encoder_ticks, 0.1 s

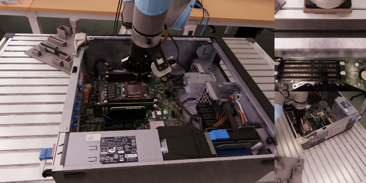R joints 65 -101 142 -119 -97 -25, 274 -13 51, -25 -1 -97, -1 100 0, 0. Camera 766 -97 483, -69 12 -71, 9 99 8
2786,904,3669,689,949,1767,0

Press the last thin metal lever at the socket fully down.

2788,910,3672,679,951,1769,0
